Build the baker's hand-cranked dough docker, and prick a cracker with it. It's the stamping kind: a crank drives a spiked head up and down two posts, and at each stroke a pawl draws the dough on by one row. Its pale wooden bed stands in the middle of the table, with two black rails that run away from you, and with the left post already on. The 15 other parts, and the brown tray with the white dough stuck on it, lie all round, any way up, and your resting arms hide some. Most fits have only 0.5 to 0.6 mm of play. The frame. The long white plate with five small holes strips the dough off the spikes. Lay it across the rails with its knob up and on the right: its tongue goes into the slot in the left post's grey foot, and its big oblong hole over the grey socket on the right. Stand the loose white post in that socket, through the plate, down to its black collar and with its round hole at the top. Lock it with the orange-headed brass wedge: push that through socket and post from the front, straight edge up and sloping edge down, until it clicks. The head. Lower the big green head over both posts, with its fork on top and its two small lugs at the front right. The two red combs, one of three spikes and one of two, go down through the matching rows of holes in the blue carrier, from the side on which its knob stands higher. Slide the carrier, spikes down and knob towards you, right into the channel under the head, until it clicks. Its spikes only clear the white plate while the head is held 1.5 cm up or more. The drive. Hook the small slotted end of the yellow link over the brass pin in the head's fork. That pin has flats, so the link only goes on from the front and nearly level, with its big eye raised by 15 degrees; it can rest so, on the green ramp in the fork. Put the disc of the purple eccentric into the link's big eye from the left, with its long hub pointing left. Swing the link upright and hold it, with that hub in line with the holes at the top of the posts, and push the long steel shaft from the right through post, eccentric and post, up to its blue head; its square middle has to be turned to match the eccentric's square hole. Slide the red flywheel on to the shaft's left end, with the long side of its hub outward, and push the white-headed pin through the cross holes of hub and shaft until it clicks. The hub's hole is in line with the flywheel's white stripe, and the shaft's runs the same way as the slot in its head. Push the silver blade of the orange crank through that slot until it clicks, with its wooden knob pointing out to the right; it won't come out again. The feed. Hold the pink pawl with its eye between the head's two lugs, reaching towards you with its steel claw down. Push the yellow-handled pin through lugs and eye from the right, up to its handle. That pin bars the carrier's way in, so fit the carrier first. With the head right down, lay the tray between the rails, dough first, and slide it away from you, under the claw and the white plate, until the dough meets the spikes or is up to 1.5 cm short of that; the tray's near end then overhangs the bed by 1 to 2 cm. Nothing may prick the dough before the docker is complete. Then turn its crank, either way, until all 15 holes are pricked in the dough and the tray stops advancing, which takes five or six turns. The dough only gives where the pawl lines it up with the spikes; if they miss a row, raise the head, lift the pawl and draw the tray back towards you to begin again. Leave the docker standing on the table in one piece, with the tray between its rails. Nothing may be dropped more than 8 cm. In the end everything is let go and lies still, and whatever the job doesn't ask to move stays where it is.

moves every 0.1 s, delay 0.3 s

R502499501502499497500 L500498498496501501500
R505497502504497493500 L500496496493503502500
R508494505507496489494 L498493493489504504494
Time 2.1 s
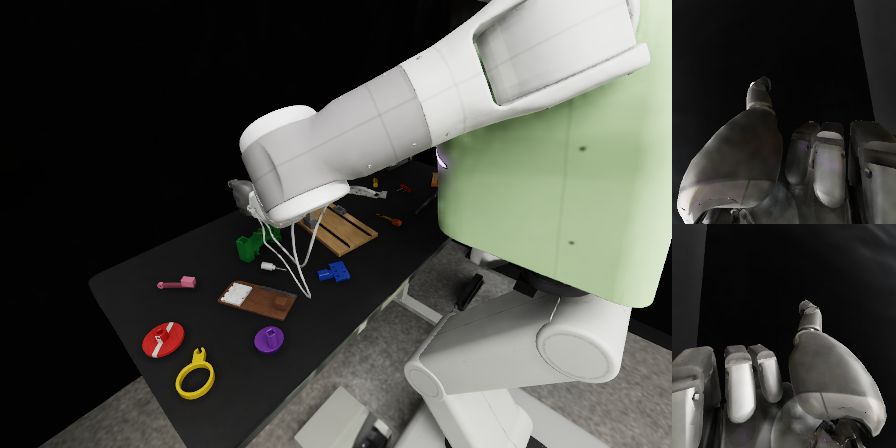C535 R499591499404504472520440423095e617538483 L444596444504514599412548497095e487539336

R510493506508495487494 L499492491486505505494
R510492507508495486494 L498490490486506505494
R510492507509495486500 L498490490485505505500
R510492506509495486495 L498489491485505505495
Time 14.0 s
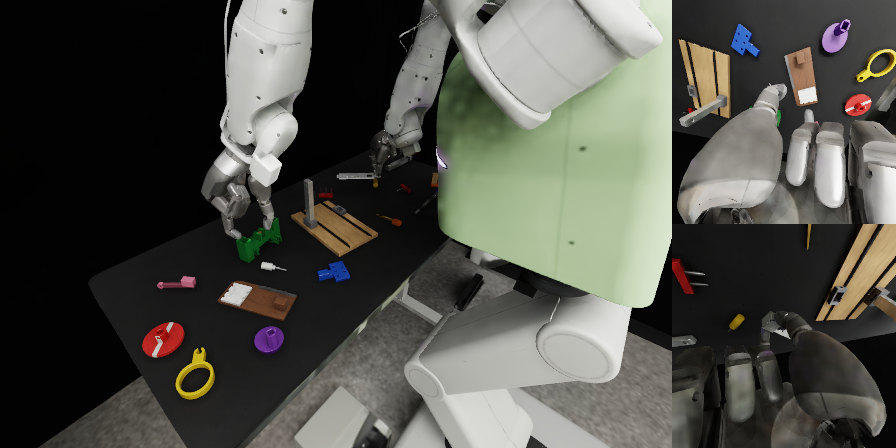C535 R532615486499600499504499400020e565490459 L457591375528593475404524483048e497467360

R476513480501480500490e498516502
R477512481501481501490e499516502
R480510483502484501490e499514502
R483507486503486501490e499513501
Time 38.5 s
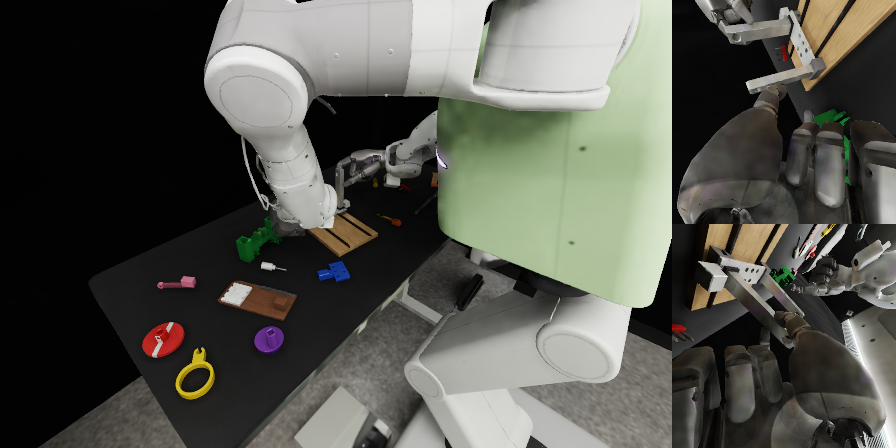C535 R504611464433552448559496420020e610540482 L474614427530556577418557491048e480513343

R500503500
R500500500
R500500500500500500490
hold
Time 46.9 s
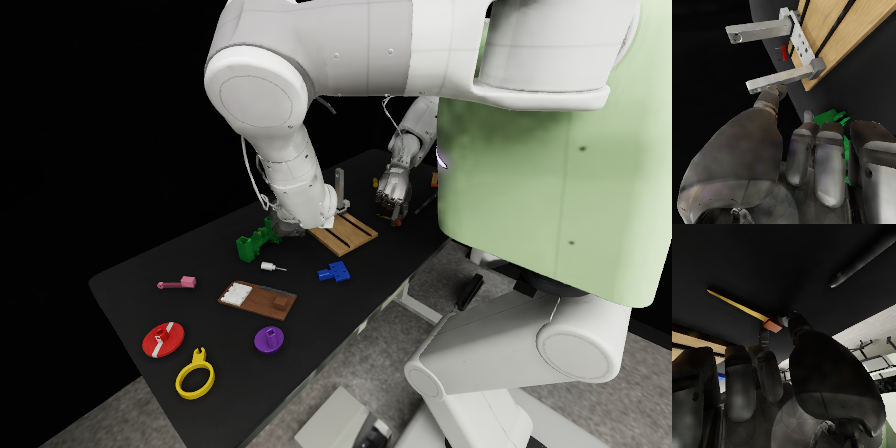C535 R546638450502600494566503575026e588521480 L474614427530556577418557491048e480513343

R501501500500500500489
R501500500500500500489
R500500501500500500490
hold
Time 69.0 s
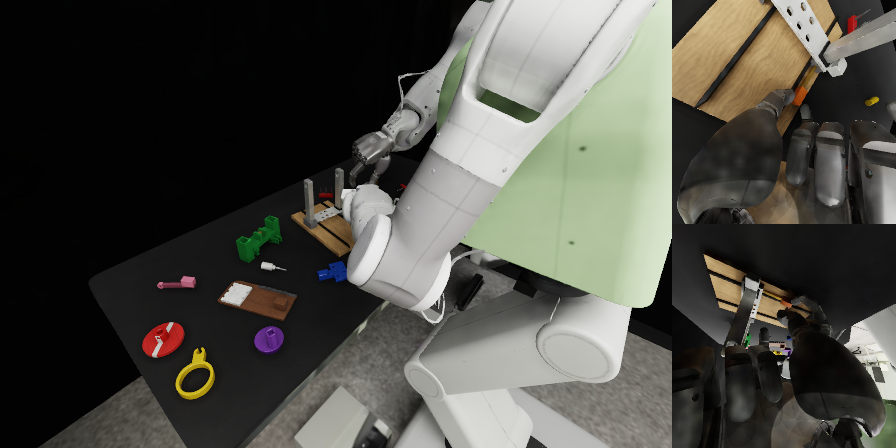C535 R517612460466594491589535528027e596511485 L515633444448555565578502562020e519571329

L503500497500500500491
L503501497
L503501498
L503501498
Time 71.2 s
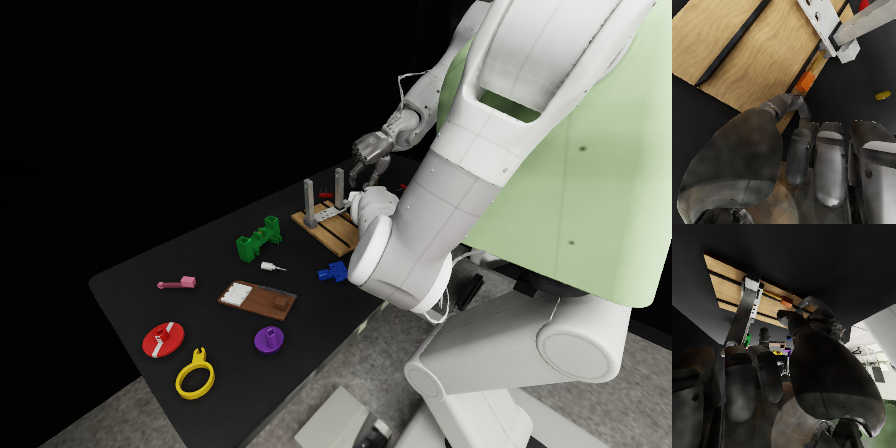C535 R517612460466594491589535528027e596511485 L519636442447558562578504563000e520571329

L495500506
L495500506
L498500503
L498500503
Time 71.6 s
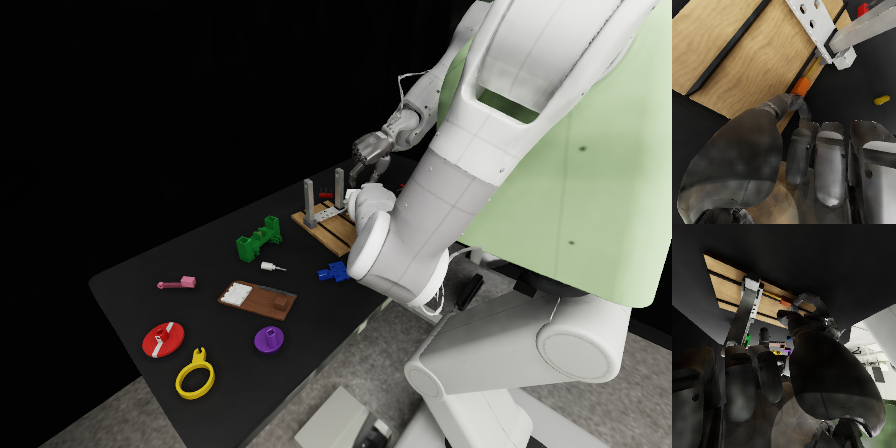C535 R517612460466594491589535528027e596511485 L517636445446559561577505563000e519571332

L497500504
L497500504e493497505
L497500503e493497505
L495499503
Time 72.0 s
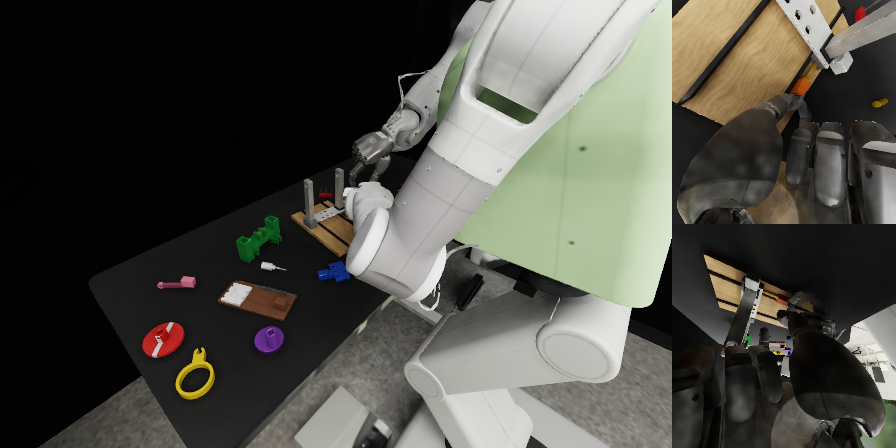C535 R517612460466594491589535528027e596511485 L516636447447558561577505563000e519571333

L497500503
L498500503
L498500503
L498500502
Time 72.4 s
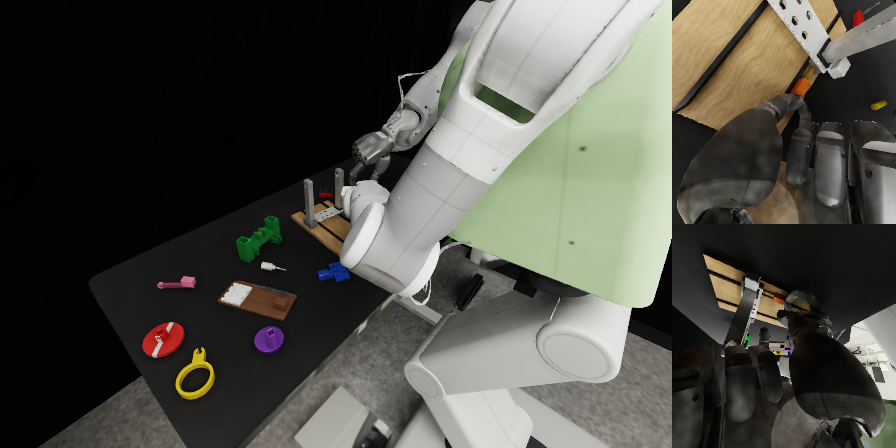C535 R517612460466594491589535528027e596511485 L515636448446558561577505563000e517570335

L498500502
L498500502
L498500502
L498500501
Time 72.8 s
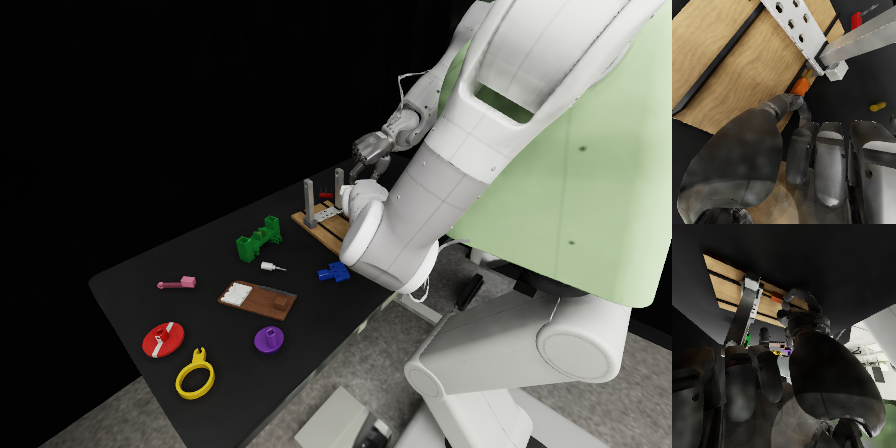C535 R517612460466594491589535528027e596511485 L514636450447558561577505563000e517570336

L498500502
L498500502
L498500502e494497504
L498501502e494497504
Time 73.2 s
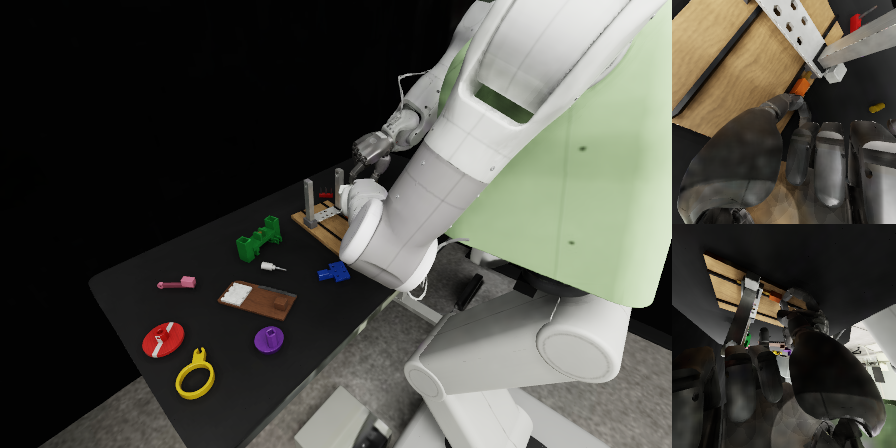C535 R517612460466594491589535528027e596511485 L513636450447558561577505563000e517570337

L497500502
L500500500
L500500500
hold
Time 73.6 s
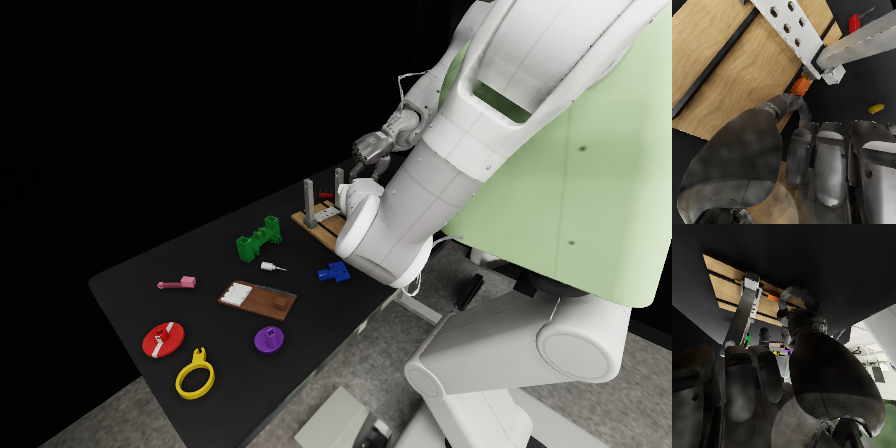C535 R517612460466594491589535528027e596511485 L513636451447559561578504563000e516569338

hold
L499500501
L498500502
L497500502
L497500503
L497500503
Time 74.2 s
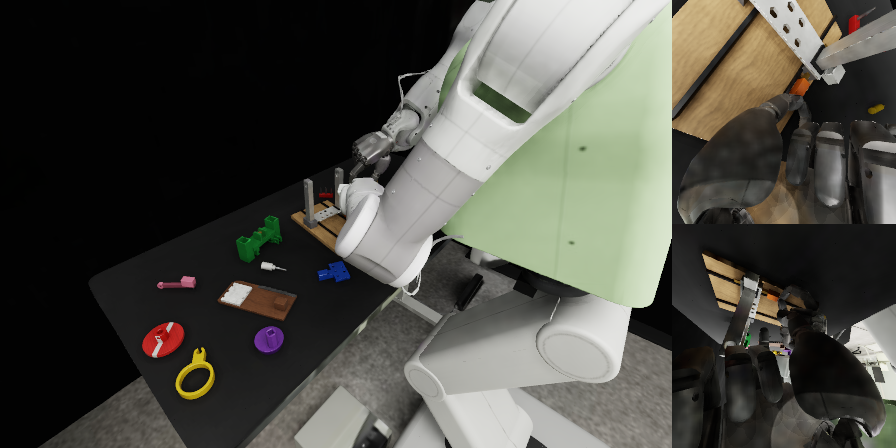C535 R517612460466594491589535528027e596511485 L513636452447559561577505563000e516569339

L500500500
L500500500
hold
hold
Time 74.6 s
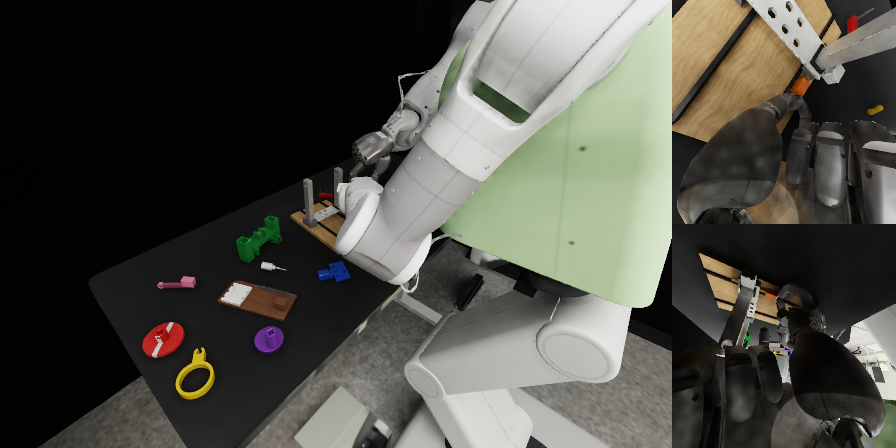C535 R517612460466594491589535528027e596511485 L512636453447559561578505563000e516569340

L499500501
L498500502
L497500503
L497500503
L497500502
L498500500
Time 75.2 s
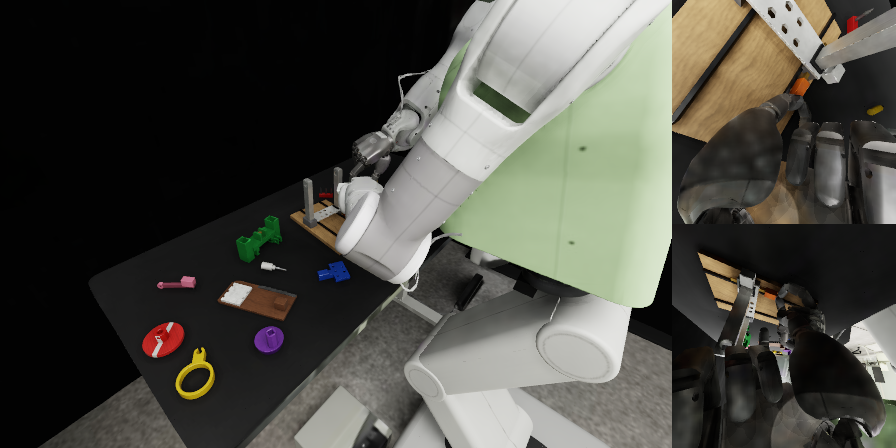C535 R517612460466594491589535528027e596511485 L512636453447559561578505563000e516569340

L498500500
L498500500
hold
L498500500
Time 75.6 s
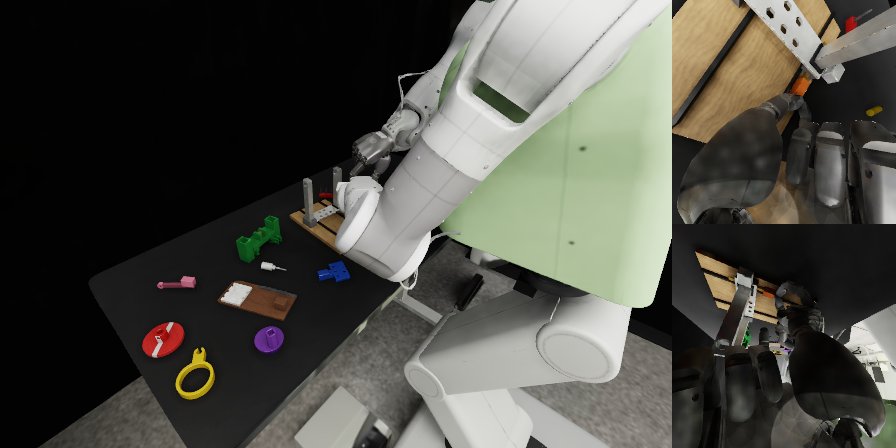C535 R517612460466594491589535528027e596511485 L512636454447559561578505563000e516569341

L498500500
L498500500
L498500500
L501497495500500500514
L505495491500500500507
L507495490
L505496493
L509484488500500500526
L514470482500500500526
L512474483499500500512
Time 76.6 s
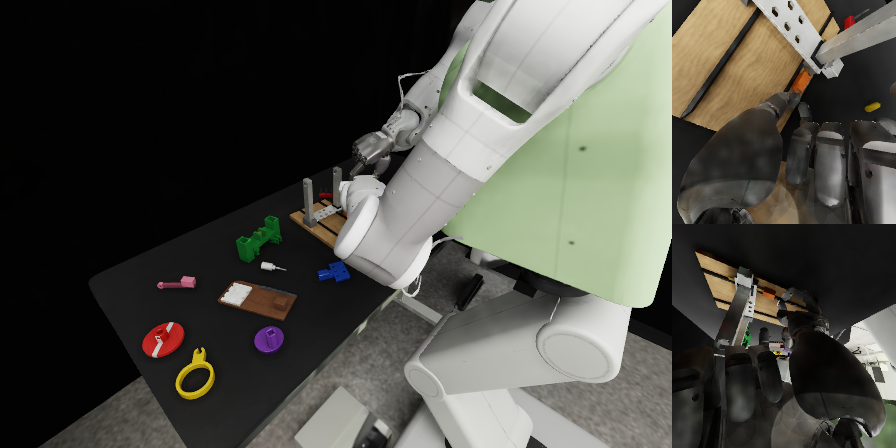C535 R517612460466594491589535528027e596511485 L514634451447558561578505563005e515569337

L509480487
L504490493e492495494
L500499498e494496499
hold
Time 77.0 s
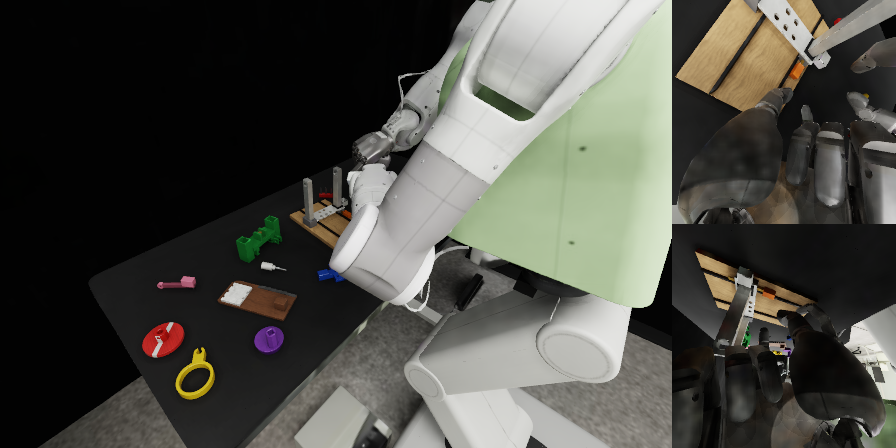C535 R517612460466594491589535528027e596511485 L519623445447559561578505563027e514568330

hold
hold
L499500500e500500499
L496501499501500503500e499500499
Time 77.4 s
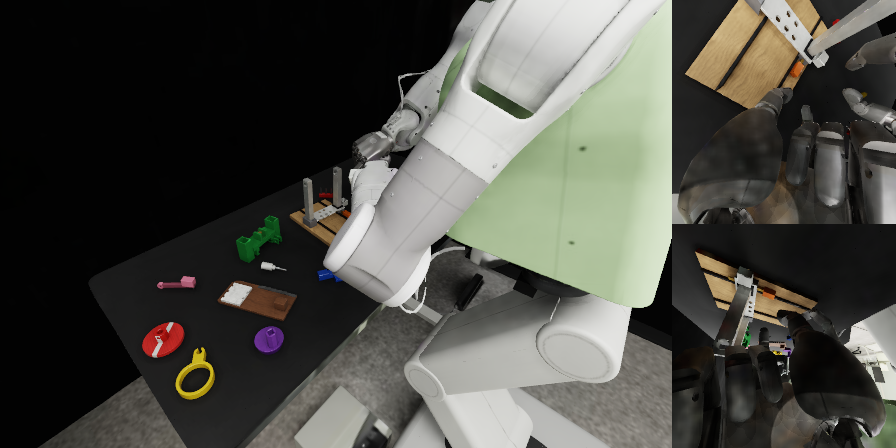C535 R517612460466594491589535528027e596511485 L520622444447559561578505563028e512567328

L492501499501501508500e498499499
L488502498500502511500e497498499
L485502497500503513500e496497498
L483501497500504515500e495497497
L481499497501505518500e495496497
L480498496501505520500e494495497
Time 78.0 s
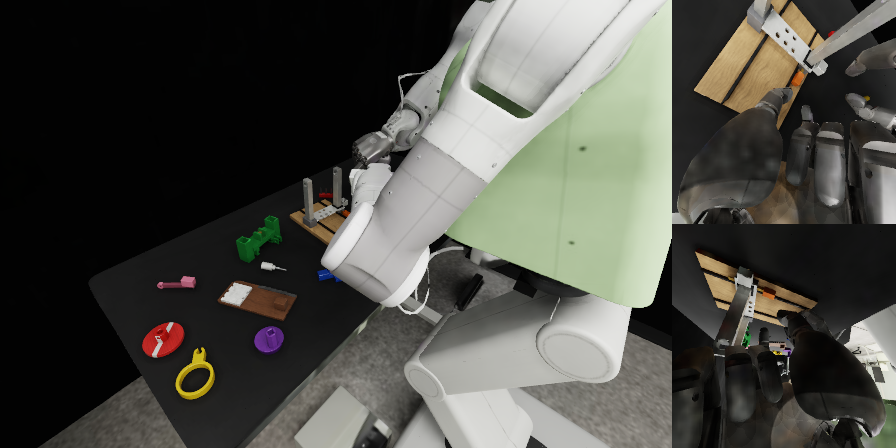C535 R517612460466594491589535528027e596511485 L516622443441551563578515561028e511566328

L480497496501506521500e494495497
L480494497502507523500e493495496
L482493497502508524500e493494497
L483492498501509524500e493494496
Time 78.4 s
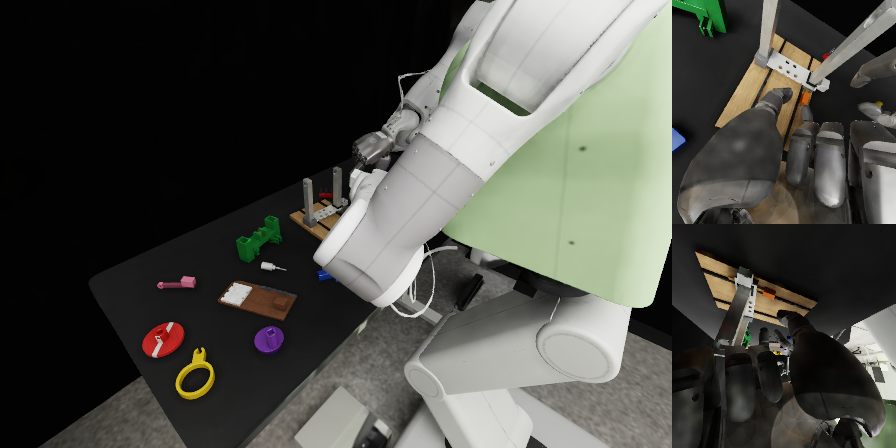C535 R517612460466594491589535528027e596511485 L507621442434532568575537555028e509564327

L486490498501510524500e493494496
L490489498502511525500e493493496
L492490498502511525500e493493496
L495490498502512524500e494494496
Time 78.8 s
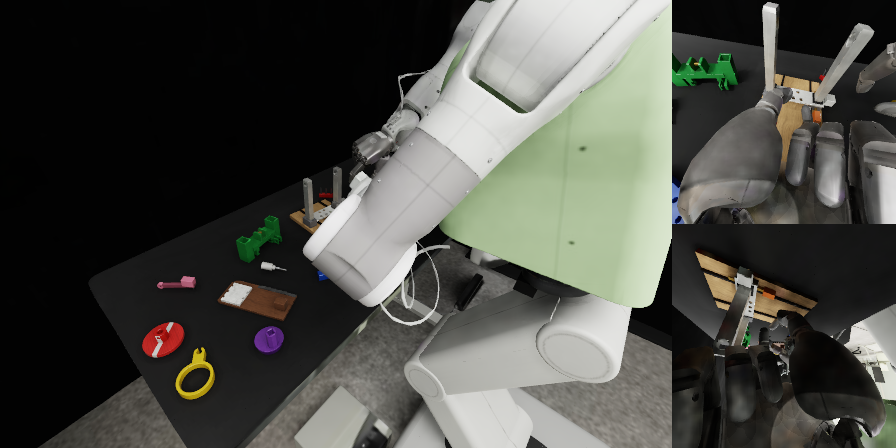C535 R517612460466594491589535528027e596511485 L500618441437505578563562547028e506562325

L499490497501513523500e494493495
L502492496501512522500e494493496
L504494496501512520500e494494496
L505495496500512519500e495494496
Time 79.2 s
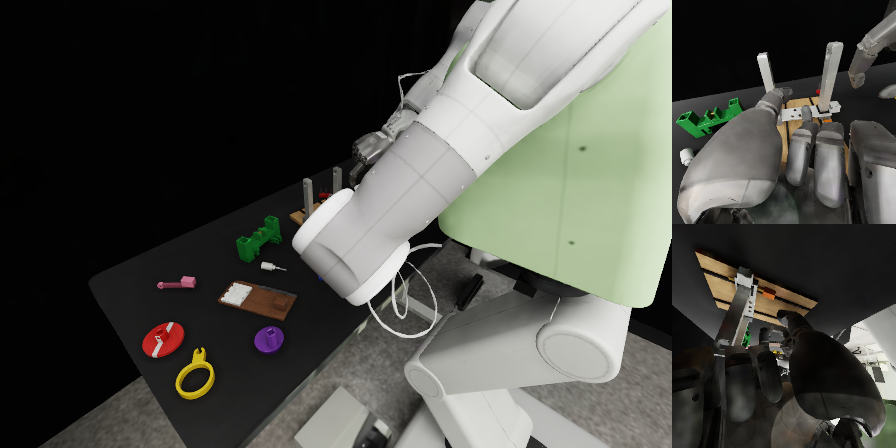C535 R517612460466594491589535528027e596511485 L497613440456482588543581539028e503559324

L506496496500511518500e495495496
L507498496500511516500e496495497
L507499495500510513500e496495497
L506500495500508511500e497496497
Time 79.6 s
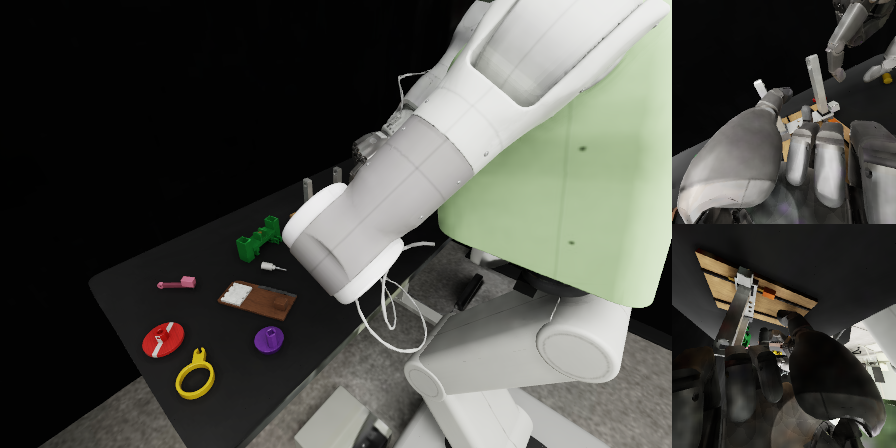C535 R517612460466594491589535528027e596511485 L500610439481471594523591533028e501557322

L506500496500506509500e498497498
L504500497500504506500e498498499
L501500498500503504500e499499499
Le500500499
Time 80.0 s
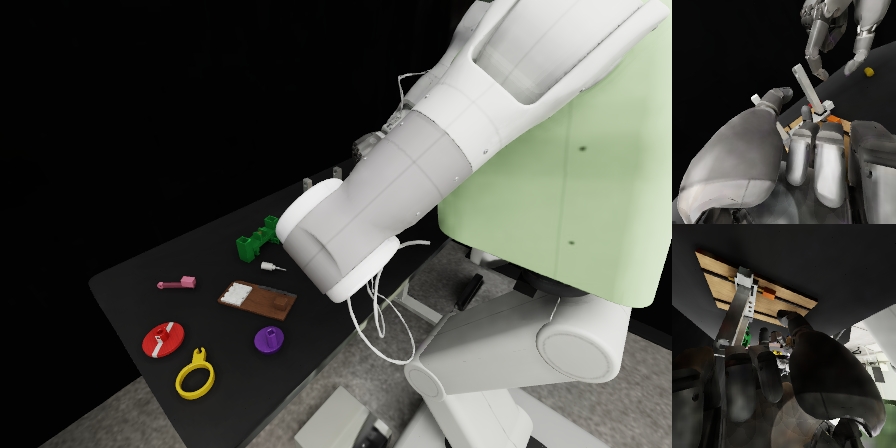C535 R517612460466594491589535528027e596511485 L503609437500469595509595531028e500555321

hold
hold
hold
hold
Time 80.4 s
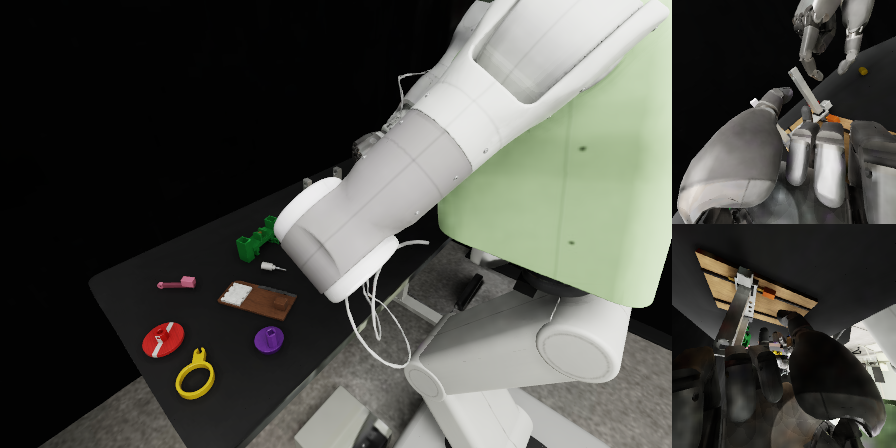C535 R517612460466594491589535528027e596511485 L504610436505469595506595531028e499554320

L501500501e500500500
L503500502500501502500e500500502
L505499503500503505500e499500503
L507499504500504507500e498499504
L509499505499506509500e497499506
L511499506499507511500e496498507
L512499507500508513500e496498509
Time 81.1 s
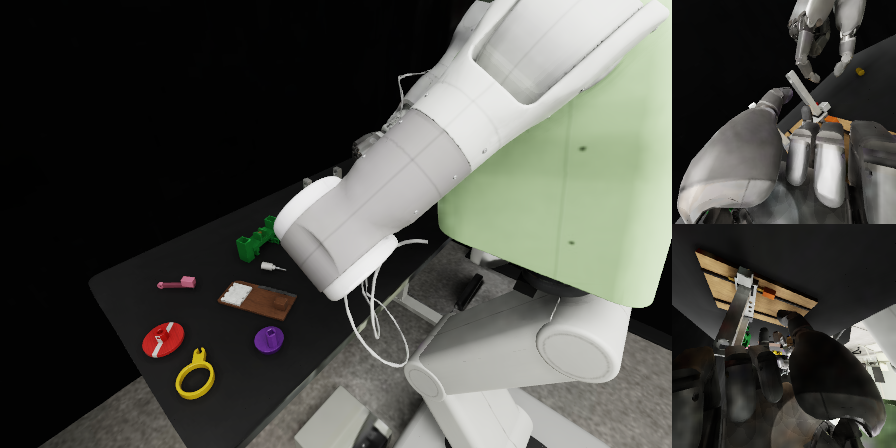C535 R517612460466594491589535528027e596511485 L506609437510469595502595531028e499554321

L514499507500510516500e496498510
L515499507500510518500e495497510
L516499507501511519500e495496512
L517500507501512521500e494495513
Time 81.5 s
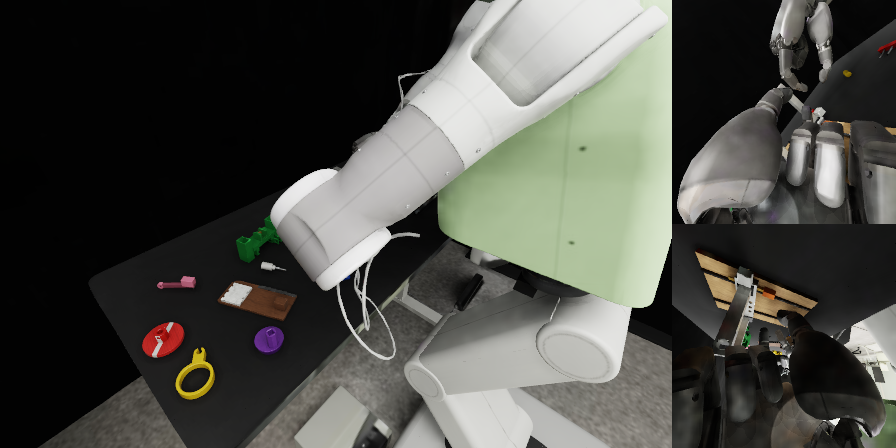C535 R517612460466594491589535528027e596511485 L511609440527474593487594530028e497553325

L516500506502513523500e494494514
L516500506503514524500e494493514
L516500505504514525500e494493515
L517500503505515527500e493492515
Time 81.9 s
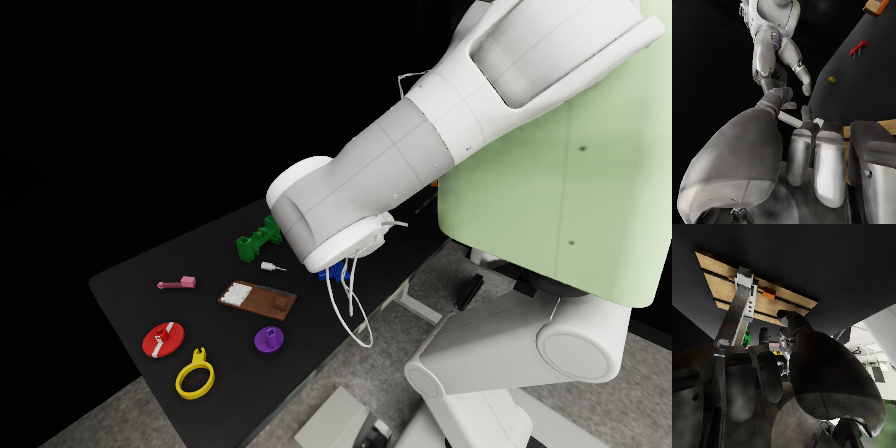C535 R517612460466594491589535528027e596511485 L519609442550485585464586536028e495552330

L516501502506516528500e493491516
L514502501507516528500e494490517
L513502500508517528500e494489517
L513503498509518529500e494488516
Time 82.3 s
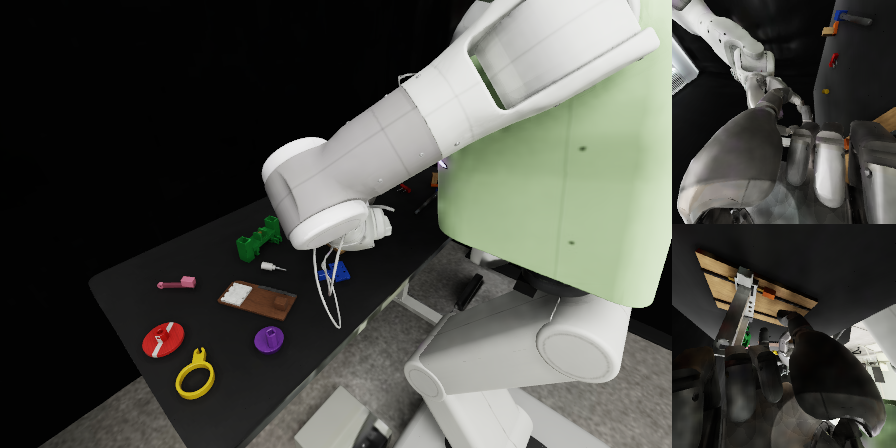C535 R517612460466594491589535528027e596511485 L527610444570505571443564552028e492548336

L511503496510519529500e494487516
L509504494510520528500e494486516
L507505492511520528500e495485516
L505506489512521527500e495484516
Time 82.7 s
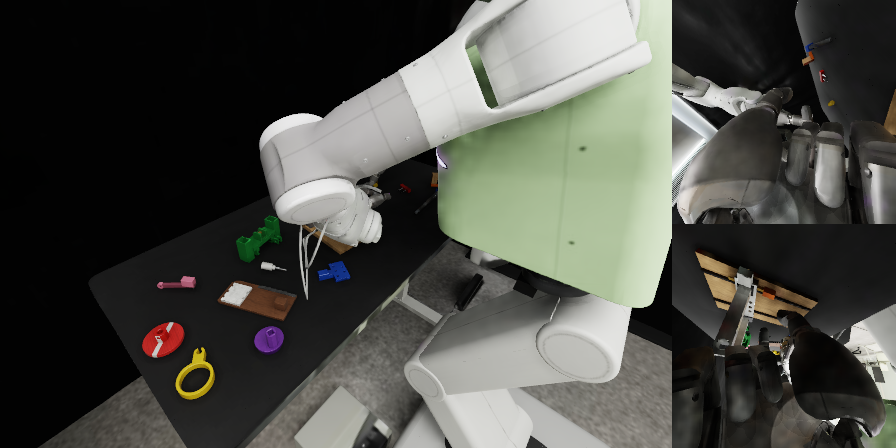C535 R517612460466594491589535528027e596511485 L533612443579532552440529574028e490543343

L502507487512523526500e496484516
L499508486511524526500e496484515
L496509484511524525500e497483514
L493510482510524523500e497483513
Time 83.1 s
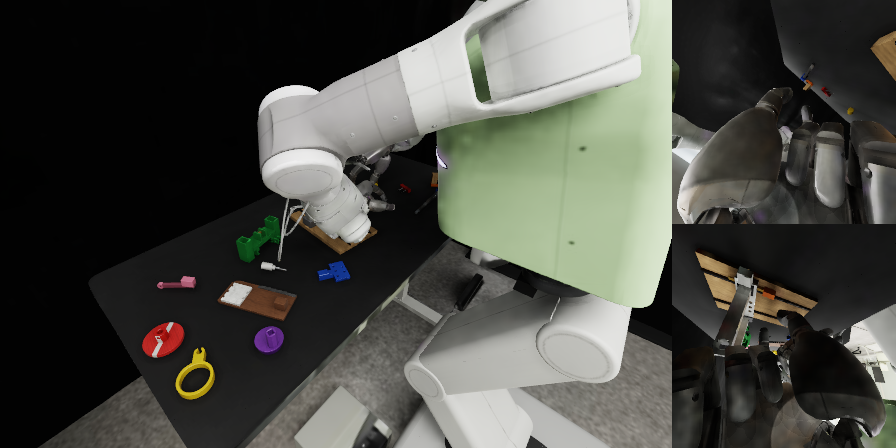C535 R517612460466594491589535528027e596511485 L536615438574558534463493593028e487537350

L490510480509524522500e498482513
L486509479508525521500e498482512
L483509478507525520500e499482511
L480509478507524519500e499483510
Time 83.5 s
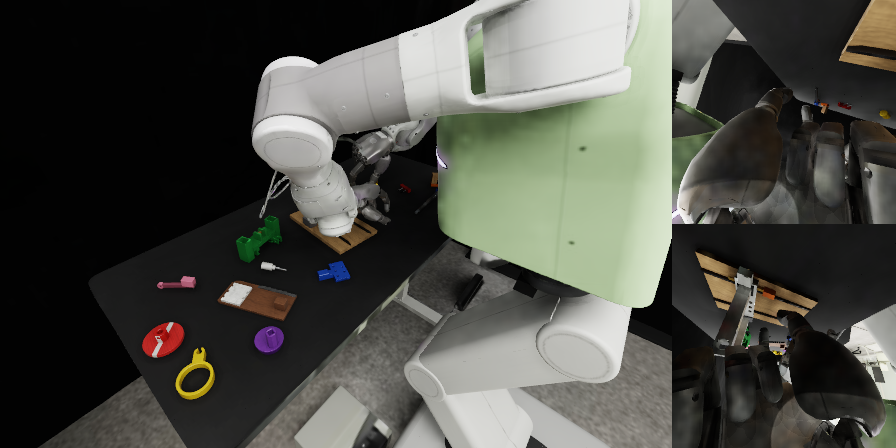C535 R517612460466594491589535528027e596511485 L534620429557580520507471596028e486529356

L476508478505524517500e500483509
L474506478503523516500e500484509
L473505478503522515500e500484508
L472503480502520513500e501485507
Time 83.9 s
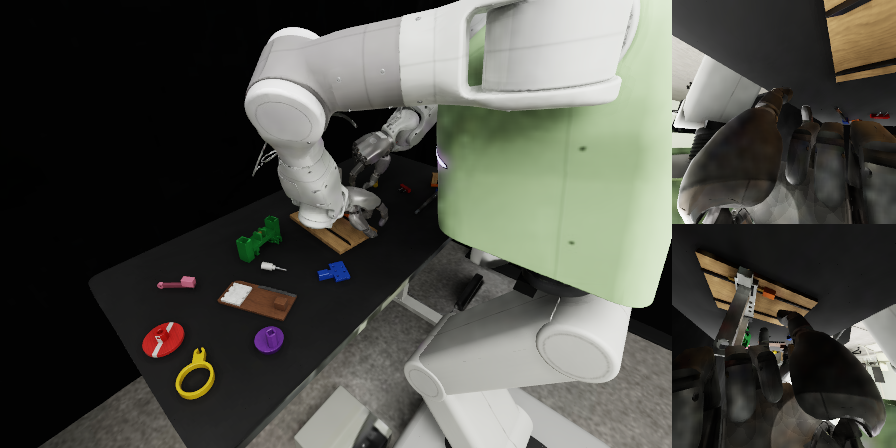C535 R517612460466594491589535528027e596511485 L525624419536593510551471581028e485522360

L472502481501518512500e501486506
L473501483500517511500e501488505
L475499485499515510500e501489505
L477498487499513508500e501490504
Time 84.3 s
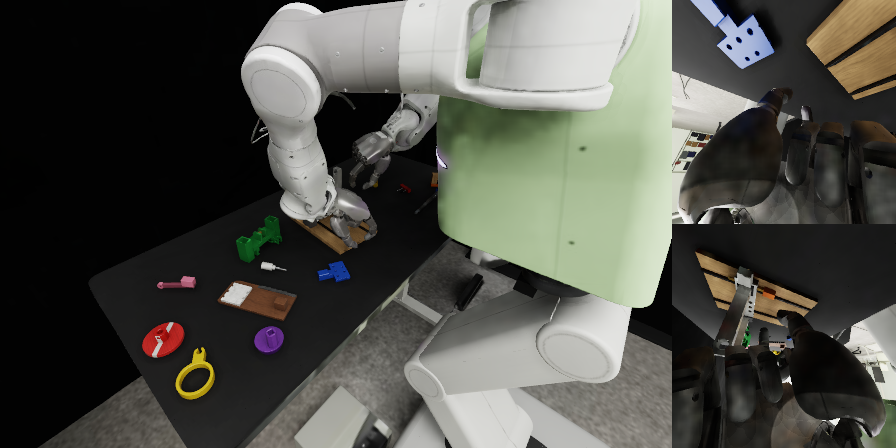C535 R517612460466594491589535528027e596511485 L513627409517598505579483559028e485515363

L480498489499511506500e501492503
L484499491499508505500e501494503
L489499494500506504500e501495502
L494499497500504502500e500497501
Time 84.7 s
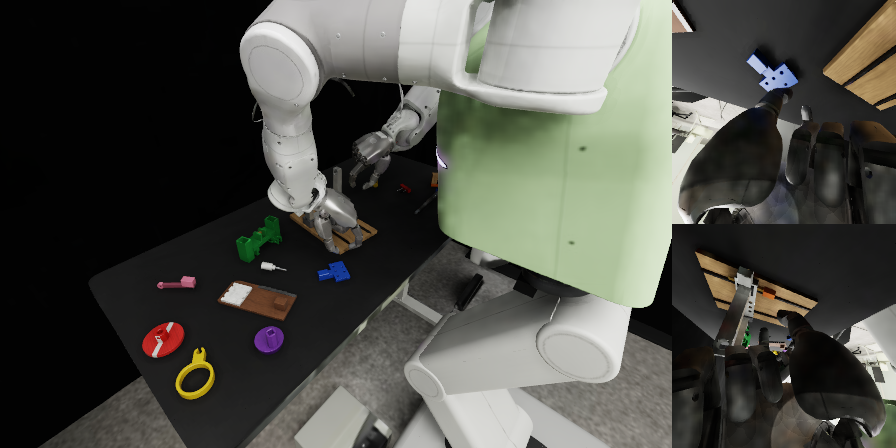C535 R517612460466594491589535528027e596511485 L502627402504600501591496540028e486511365

Le500499500
hold
hold
hold
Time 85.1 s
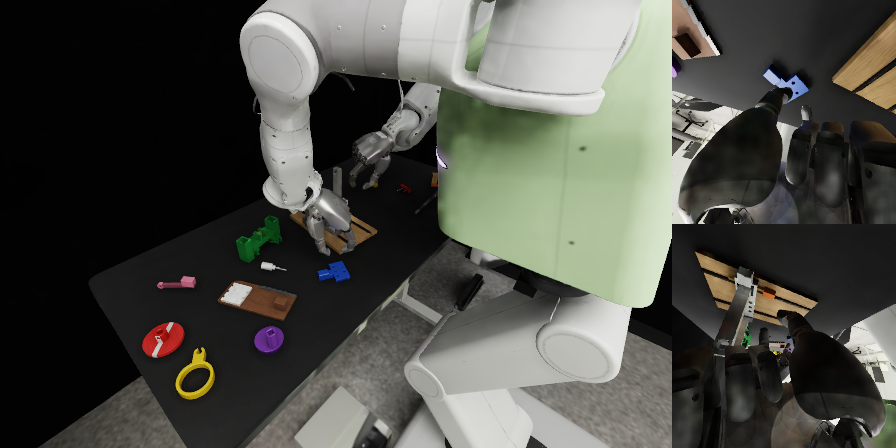C535 R517612460466594491589535528027e596511485 L498626400499600500594501533028e486509366

hold
L501503500500500500525
L501507500500499500525
L500506500500499500511
L500506500e506501512
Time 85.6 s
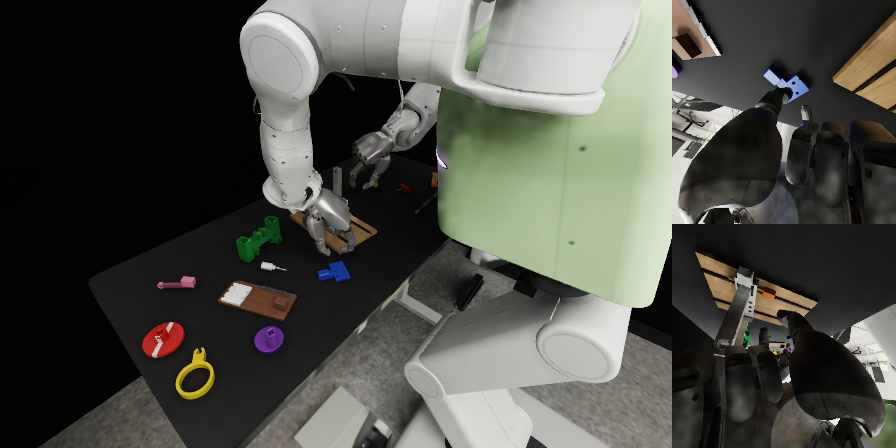C535 R517612460466594491589535528027e596511485 L498627400499600500594501533034e486509366

L500507500e507501513
L501504501
L501505500
L500506500
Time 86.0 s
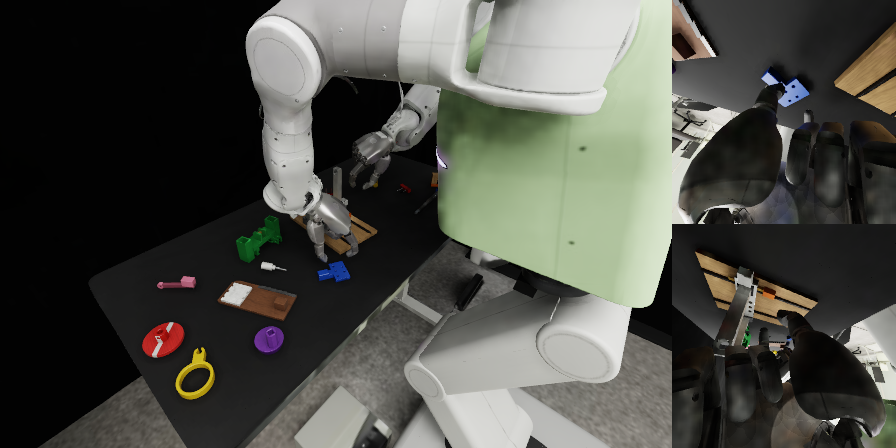C535 R517612460466594491589535528027e596511485 L498629400499600500594501534052e487511368

L500505500
L500505500
L501505500
L501505500e504501506
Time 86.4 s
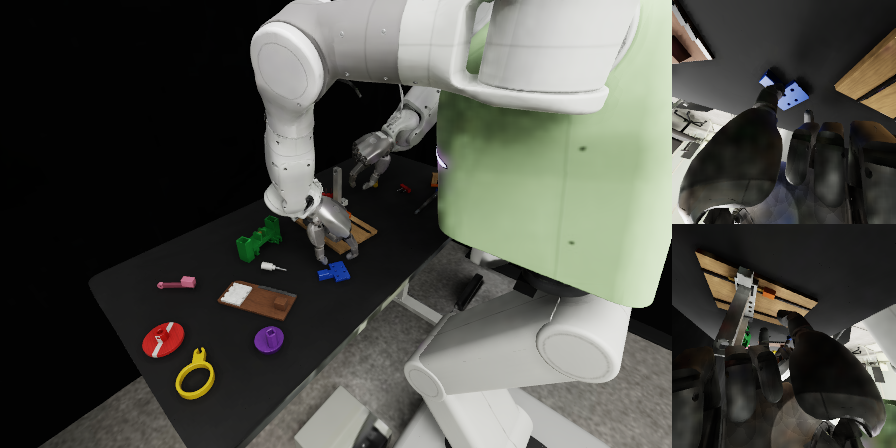C535 R517612460466594491589535528027e596511485 L498632400499600500594501534052e488513370

L500504500e504501506
L500503501
L500504500
L500504500
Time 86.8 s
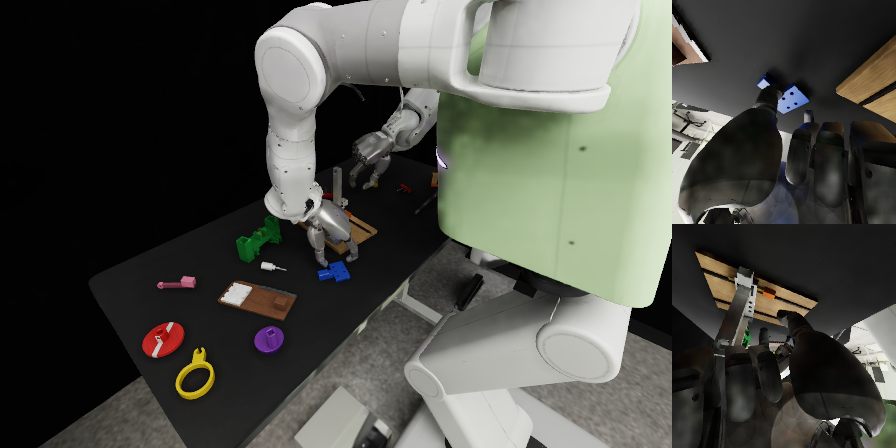C535 R517612460466594491589535528027e596511485 L498634400499600500594501534052e489515371

L500503500
L501503500
L500502500
L500502500
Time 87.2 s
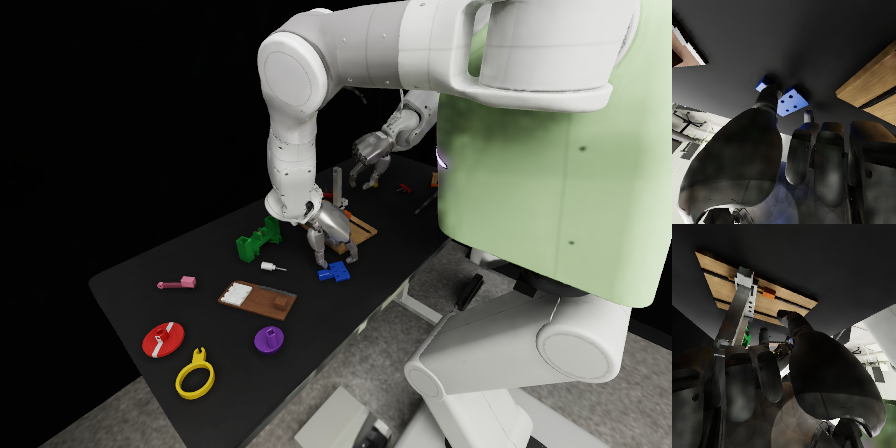C535 R517612460466594491589535528027e596511485 L498635400499600500594501534052e490516372

L500503500
L500503500
L501503500
L501503500
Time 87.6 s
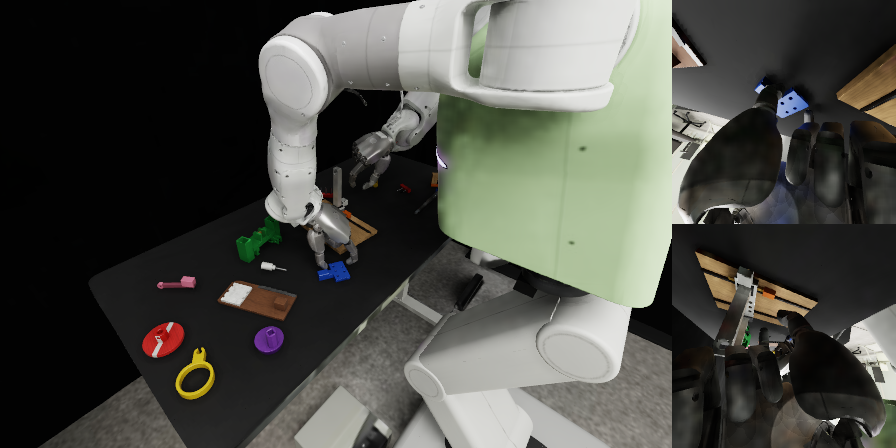C535 R517612460466594491589535528027e596511485 L498636400499600500594501534052e490517372

L500502500
hold
L500501500
L500502500
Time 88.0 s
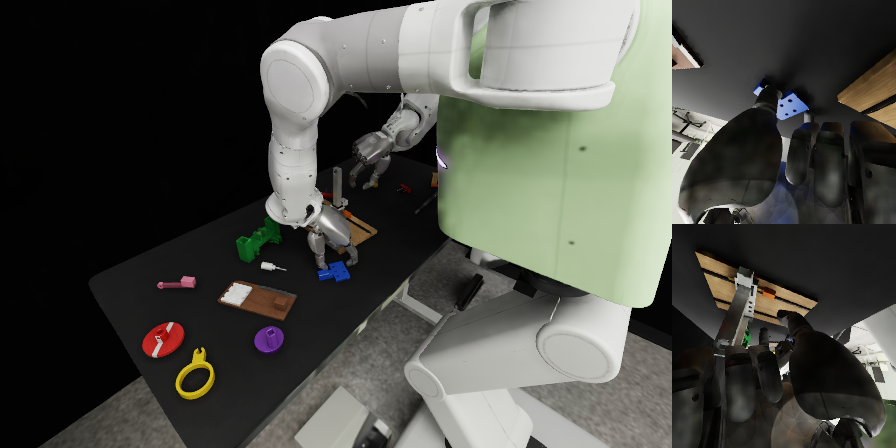C535 R517612460466594491589535528027e596511485 L498638400499600500594501534052e490518372

hold
L500500500
hold
hold
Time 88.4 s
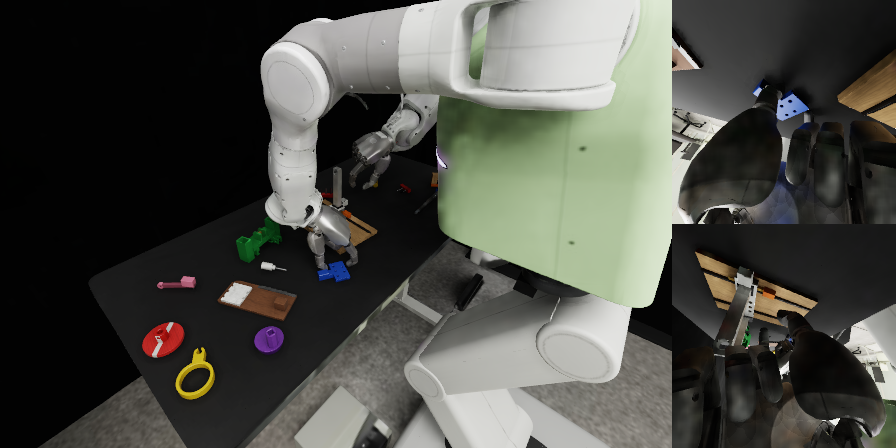C535 R517612460466594491589535528027e596511485 L498638400500600500594500533052e490519372

hold
L500500500500500500490
L501499499500500501490
L501499499500500501486
